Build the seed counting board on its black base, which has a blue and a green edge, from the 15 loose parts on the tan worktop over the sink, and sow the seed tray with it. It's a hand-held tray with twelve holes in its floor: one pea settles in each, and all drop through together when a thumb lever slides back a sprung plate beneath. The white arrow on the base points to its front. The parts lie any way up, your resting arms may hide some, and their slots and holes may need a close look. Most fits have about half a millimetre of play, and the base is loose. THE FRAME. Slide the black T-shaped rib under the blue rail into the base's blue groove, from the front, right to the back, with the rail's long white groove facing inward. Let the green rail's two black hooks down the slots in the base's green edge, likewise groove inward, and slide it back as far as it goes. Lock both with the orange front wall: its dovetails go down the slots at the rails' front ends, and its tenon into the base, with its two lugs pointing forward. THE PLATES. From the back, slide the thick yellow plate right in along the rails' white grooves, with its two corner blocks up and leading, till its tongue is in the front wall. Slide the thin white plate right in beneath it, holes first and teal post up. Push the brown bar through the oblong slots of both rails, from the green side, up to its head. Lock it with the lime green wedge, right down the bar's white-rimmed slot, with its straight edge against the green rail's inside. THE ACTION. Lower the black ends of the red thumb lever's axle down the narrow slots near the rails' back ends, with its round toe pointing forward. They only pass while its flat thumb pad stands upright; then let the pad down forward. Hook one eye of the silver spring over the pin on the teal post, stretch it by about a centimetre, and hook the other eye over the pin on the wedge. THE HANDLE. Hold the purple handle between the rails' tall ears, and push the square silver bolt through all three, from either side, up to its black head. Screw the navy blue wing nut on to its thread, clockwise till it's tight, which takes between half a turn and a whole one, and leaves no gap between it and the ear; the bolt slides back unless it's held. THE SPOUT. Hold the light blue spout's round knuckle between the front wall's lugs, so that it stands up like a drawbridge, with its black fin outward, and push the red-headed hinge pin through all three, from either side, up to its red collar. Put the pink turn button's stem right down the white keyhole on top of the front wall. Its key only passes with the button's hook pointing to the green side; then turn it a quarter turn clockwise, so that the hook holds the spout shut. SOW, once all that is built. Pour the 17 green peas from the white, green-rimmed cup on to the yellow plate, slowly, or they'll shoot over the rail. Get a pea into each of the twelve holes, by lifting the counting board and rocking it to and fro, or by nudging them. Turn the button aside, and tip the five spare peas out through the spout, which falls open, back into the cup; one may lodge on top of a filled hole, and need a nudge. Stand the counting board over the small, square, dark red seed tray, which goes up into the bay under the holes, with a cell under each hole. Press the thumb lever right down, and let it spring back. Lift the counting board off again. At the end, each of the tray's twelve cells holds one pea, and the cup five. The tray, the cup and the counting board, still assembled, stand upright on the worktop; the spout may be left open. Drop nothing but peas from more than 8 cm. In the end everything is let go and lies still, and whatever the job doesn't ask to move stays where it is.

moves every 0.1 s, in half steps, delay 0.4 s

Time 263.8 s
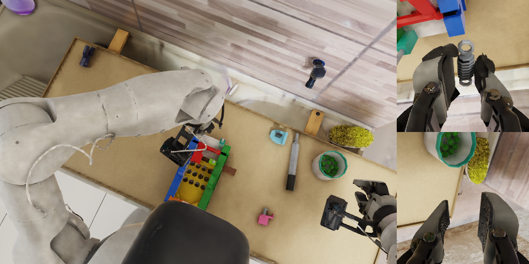C578 R594715262496582557510444582029e570640155 L498732302501600500418500557016e431636275

L525504478500492500490e528490477
L519506481502494501490
L517504486502494499490
L514502485
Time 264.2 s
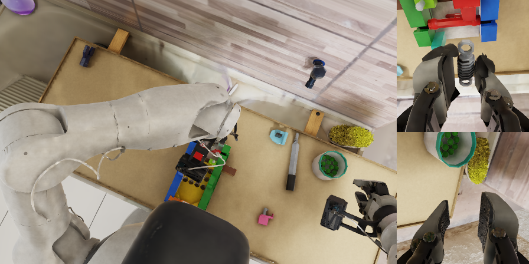C578 R594715262496582557510444582029e570640155 L505729293501600500413501548016e436634272

L511502488500496500490e520492477
L507504489e523490472
L506500498
L505500496502496501490
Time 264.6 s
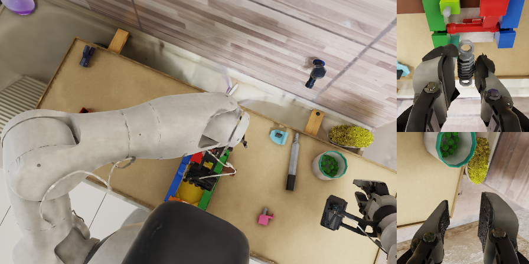C578 R594715262496582557510444582029e570640155 L509730290501600500410501544016e440633268

L506502494
L508500493
L507500496e516492476
L504500499e514492477
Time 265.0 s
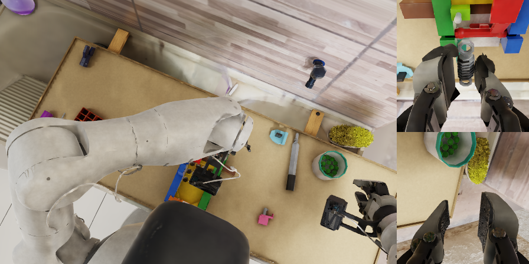C578 R594715262496582557510444582029e570640155 L511731287501600500409500542016e443632265

L499498504
hold
hold
hold
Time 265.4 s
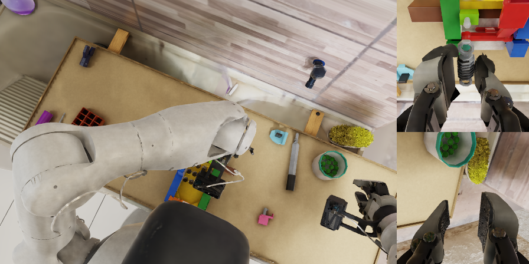C578 R594715262496582557510444582029e570640155 L512731286500600500409500542016e445632263

L501500504498498501490
L502502508498496501490
L503504510499496502490
L501506504e516502491
L501510502e513500488
L499506502
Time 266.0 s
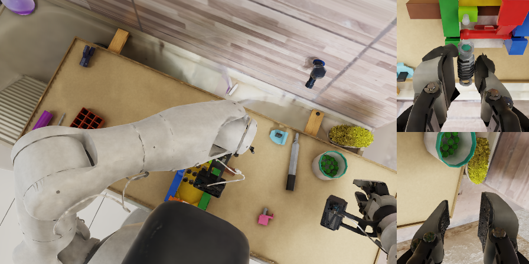C578 R594715262496582557510444582029e570640155 L512731287500600500409500541016e446631262

hold
hold
hold
L498504501
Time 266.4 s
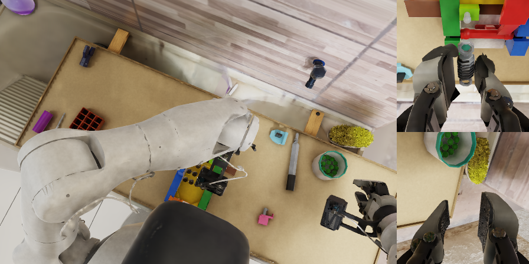C578 R594715262496582557510444582029e570640155 L513732287499600499408499539016e448632261

L498508501
L499510498
L499512498
L498514499
L498514499
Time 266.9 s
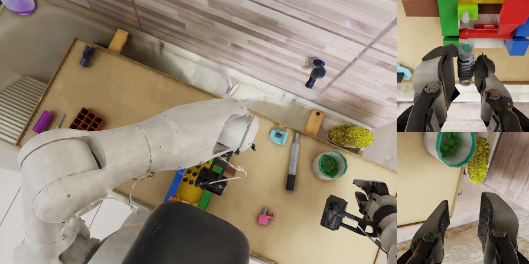C578 R594715262496582557510444582029e570640155 L512733288499600500408499539016e449632261

L499508498e506500494
Le506498492
hold
hold
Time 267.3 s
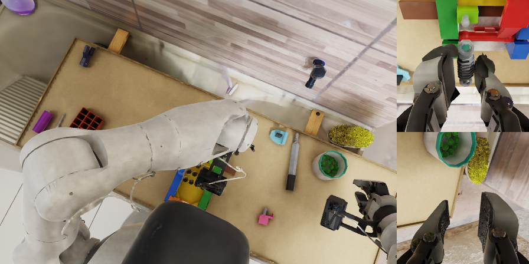C578 R594715262496582557510444582029e570640155 L512735288499600500408499539016e449632261

hold
L496500493
L495502489
L497502490
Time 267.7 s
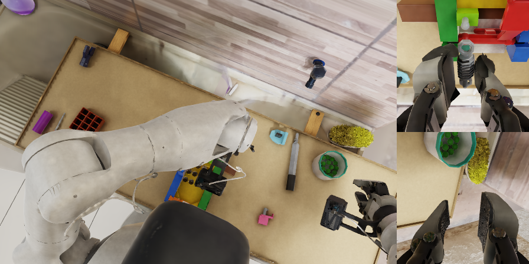C578 R594715262496582557510444582029e570640155 L512736288499600500408499539016e450632261

L497500490
L495500491
L495502489
L497502490
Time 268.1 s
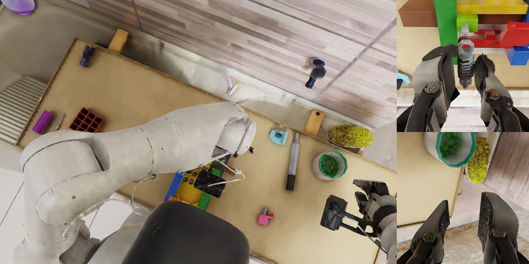C578 R594715262496582557510444582029e570640155 L512736286499600500408499539016e449632260

L498504492
L498506494
L498504494
L499502496
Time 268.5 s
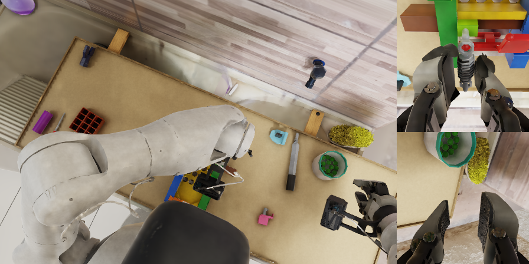C578 R594715262496582557510444582029e570640155 L511736285499600500408499539016e449631260

L499502496
L499502496
L499502496
L499502496
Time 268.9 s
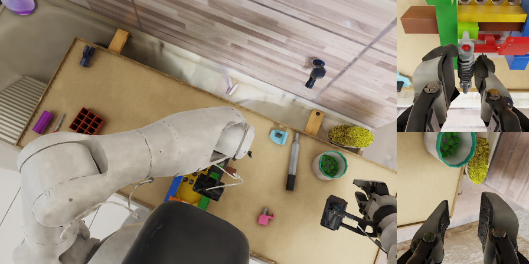C578 R594715262496582557510444582029e570640155 L511736285499600500408499539016e449631260

L499502496
hold
hold
hold
L498502499498502501490
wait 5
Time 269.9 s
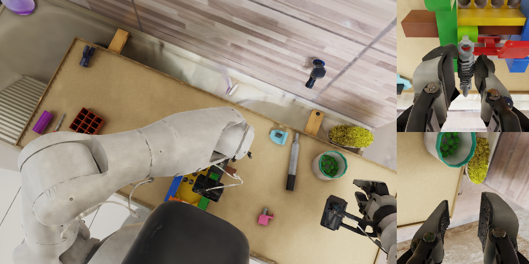C578 R594715262496582557510444582029e570640155 L511737284499600499408499540016e449631260

L500504500
L500506500
L500510500
L500510500
L499510498
L502510499
L502512499
L500510500
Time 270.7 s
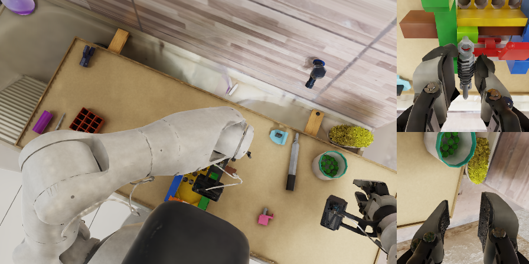C578 R594715262496582557510444582029e570640155 L511738284499600499408500540016e449632261

L500506500
hold
hold
hold
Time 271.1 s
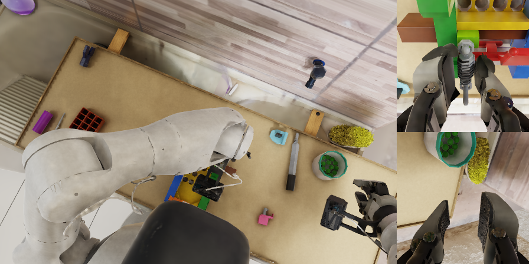C578 R594715262496582557510444582029e570640155 L511740284499600499408499540016e450632261

L500502500500502500514
L500502500500502500512
L500500500500500500509
hold
hold
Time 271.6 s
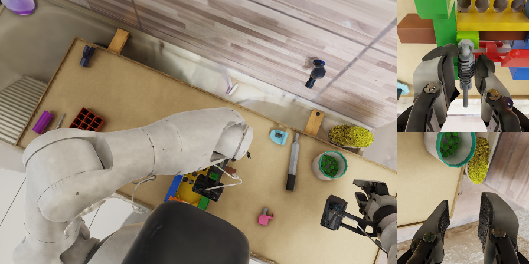C578 R594715262496582557510444582029e570640155 L511740284499600499409500540017e450633261

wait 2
R497470532509506501518 L501468502
R497438564517510501518 L501440502
R499442571519510500510 L503444510498494492500
R500460567517512501500 L498464515491486486500
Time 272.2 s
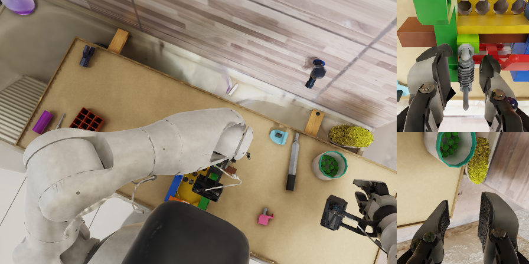C578 R594715262496582557510444582029e570640155 L511740284499600499409500541026e450632261

R499472563516514504500 L493474517487484485500
R500474567518518505500 L491480519486482483500
R502476568517522507500 L489484520484478482500
R500486546510514505500e511498528 L490492516488484487500
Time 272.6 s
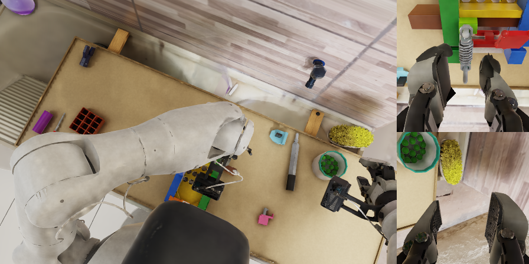C578 R594705274499575566517435574047e569638159 L511732285502600497408503538026e446630260

R501490544511518507500e510500526 L490494516487482485500
R505490551512528513500 L489492518483478480500
R505500544509530514500 L485492526481474479500
R505506538507530515500 L487494525481474479500
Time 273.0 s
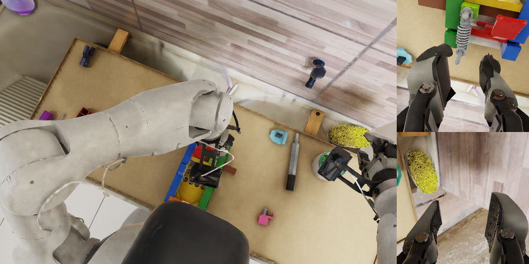C578 R594700287506567574529428563047e569635167 L509727289515598488405517524026e436630264

R504514528503530516500 L487496525481476479500
R504518520501530516500 L487494525481476479500
R504526511497530518500 L487496525481474479500
R500530506495530518500 L486496523481474479500
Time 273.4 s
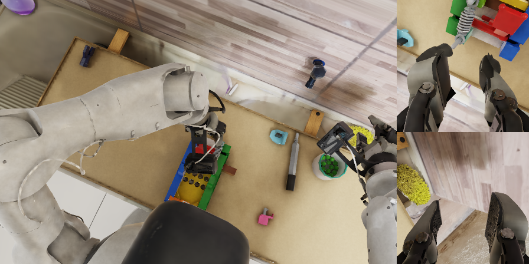C578 R595698296515562577547427549047e570635174 L508725293531593481406533506026e426632269

R496534501493530517500e508504527 L484496524481474479500
R494538495491528517500e510506526 L487496525481474479500
R488540489491526519500 L486498523481474479500
R487542485489528520500 L486498523481474479500
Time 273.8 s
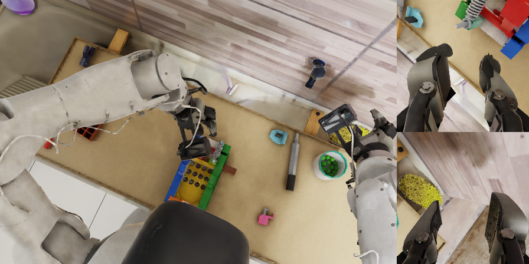C578 R596703299525564572567435535047e569634181 L506723298549584476413547484026e416635273

R481544481485526519500 L486498523481476479500
R478546477485526519500 L487498525481476479500
R475544474485524519500 L487500525481474479500
R470546470483522520500 L486500523481474479500
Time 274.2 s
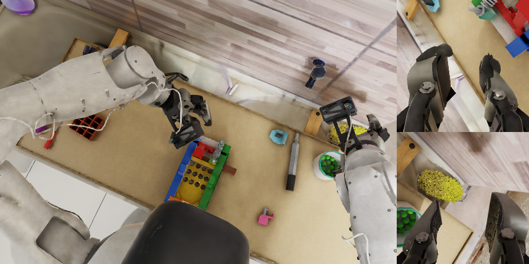C578 R595710297530573562582447523047e570634186 L504722303566571477427556461026e405640276

R467544468481524520500 L489502512488486487500
R462544466481522520500 L495502504497496497500
R460540464481520520500e512510517
R457540461479520521500e514512519
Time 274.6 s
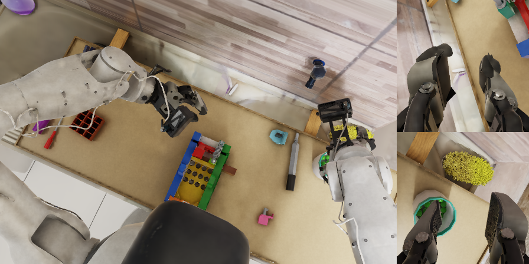C578 R590720291529583547592462511047e569635191 L501721309581556482445560442026e396645278

R473524479487512512500
R470522478487510512500
R458530465483516518500
R470524476487510512500
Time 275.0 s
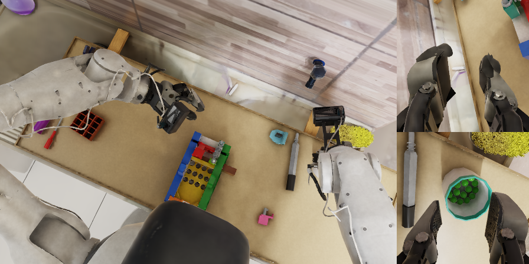C578 R582729283522593530597477500047e570636195 L500721310583553483449559438026e393648278

R470522476486508510500
R461526468484512515500
R465524473485510513500
R473526479488508510500
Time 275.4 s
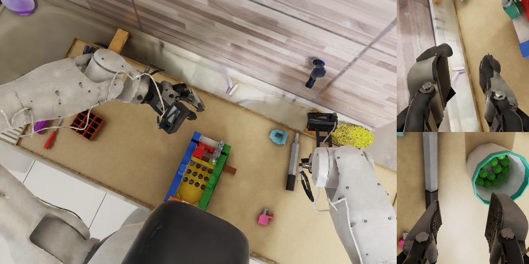C578 R576734277514597518599487492047e571637197 L500721310583553483449560438026e393648278

R479526486492504507500e514514512
R483524486494502506500e514514510
R484518490494502506500
R489514493495504504500
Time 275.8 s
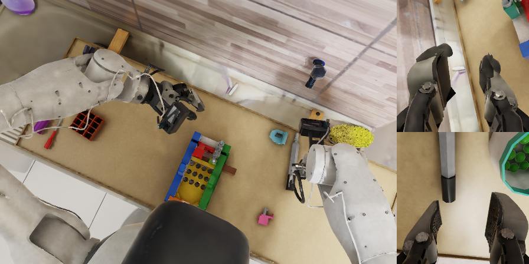C578 R569739272506600507599495485047e572638200 L500721310583553483449560438026e393648278

R492512494
R493510496499502502500
R492508494497502503500
R494508495
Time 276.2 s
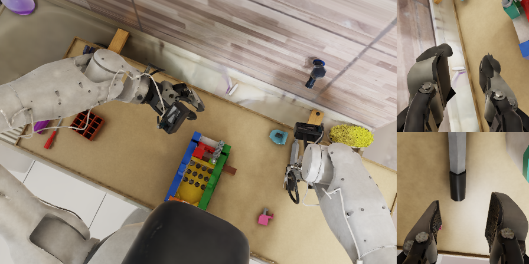C578 R566743270502600502599498483047e573640202 L500721310583553483449560438026e393648278

R494508495497500503500
R493508496
R496504499
hold
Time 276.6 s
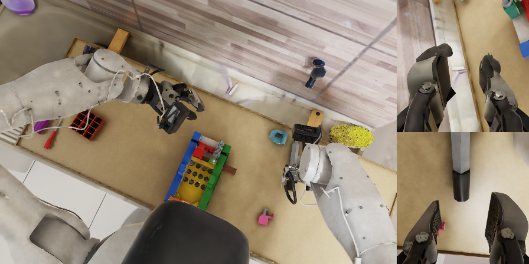C578 R565745269501600501598499482047e574641203 L500721310583553483449560438026e393648278

hold
hold
R498518501
R498534501501502502500
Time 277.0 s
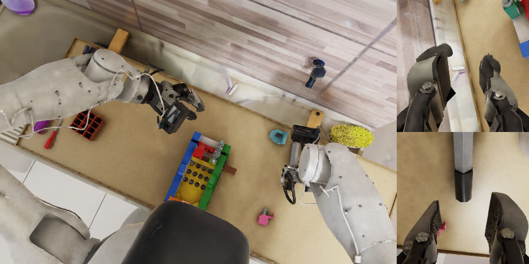C578 R564746268500600499598500482047e574641204 L500721310583553483449560438026e393648278

R497536497
R499530496
R501518496
R501514496
R501514498
R501516496
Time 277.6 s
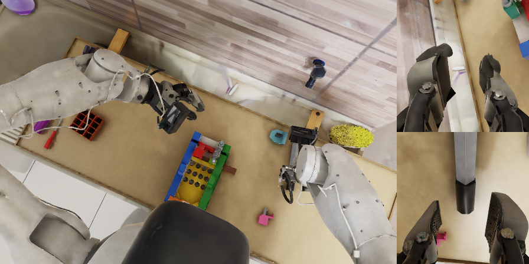C578 R563751269499600500598501481047e575643206 L500721310583553483449560438026e393648278

R501516498
R501514498
R503512497
R503512497
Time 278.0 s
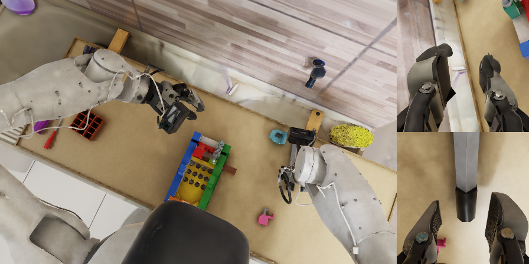C578 R563754269499600500598501481047e576644208 L500721310583553483449560438026e393648278

R501508498
R501504498
R502502499499502498460
R502500499500502500460
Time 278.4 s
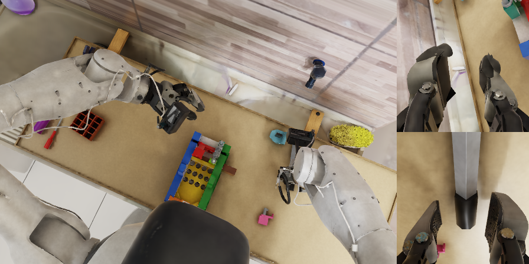C578 R563756268499600500598501481047e576645209 L500721310583553483449560438026e393648278

R499500498500500500467
R499500498500500500479
R502500499500500500479
R502500499500500500479
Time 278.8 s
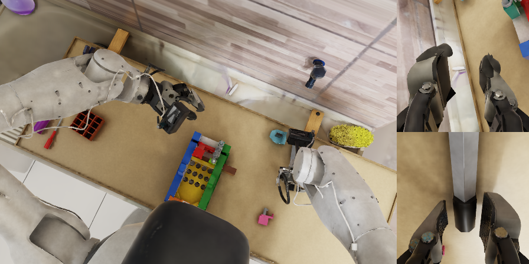C578 R563757268499600500598501480027e576645209 L500721310583553483449560438026e393648278

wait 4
R500482500 L502500499492486494506
R500464500 L502500499484472490506
R488444508502500508490 L501502496483474491500
R477432513503502516490 L503500495486478494500
R474430518505502517490 L501500498488480495500
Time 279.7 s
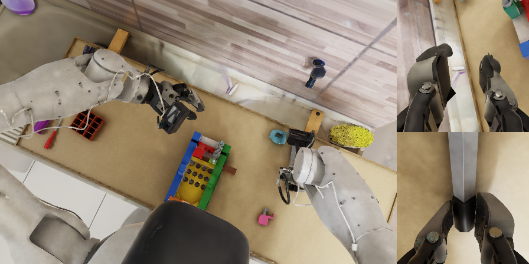C578 R563757268499600499598501480022e576645208 L501721310584552485451559436027e393648278

R463438522506504525490 L501498496486478494500
R451444524506504534490 L501500498481472493500
R470466518505502522490 L503500495488484495500
R468474518503504522490 L502500493486484496500
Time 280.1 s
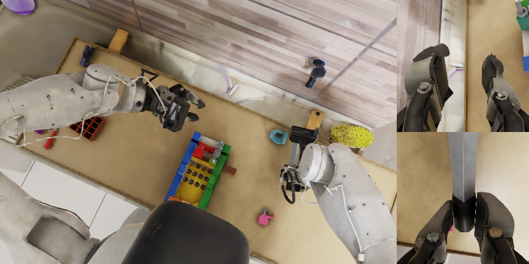C578 R561746268492600499598508480022e576643204 L501721310589546496468554422032e388650276

R450468520502504535490e533528498 L502498499478474496500
R445464525505504538490e537534497 L503500495476474497500
R443466526505506538490 L505500496476474497500
R443468524504506539490 L505500494474474498500
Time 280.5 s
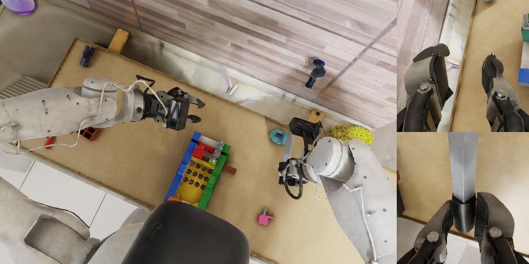C578 R553737271474597502594526478022e580644200 L502720310590542506484546412032e385651275

R444470521504504539490 L505498494474476498500
R446472521504504539490 L505498494473476500500
R446474523504504541490 L505498496473478500500
R446476523504506541490 L506496494472480498500
